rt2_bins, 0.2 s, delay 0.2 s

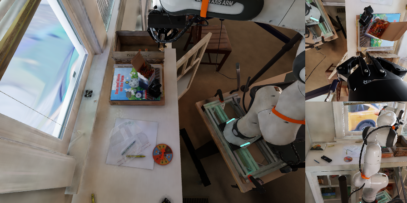R 333 -454 237, 4 4 -100, 93 -37 2, 20. Camera 555 57 744, -15 -42 -89, -94 33 0

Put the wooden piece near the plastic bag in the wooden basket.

0 132 96 102 128 128 129 255
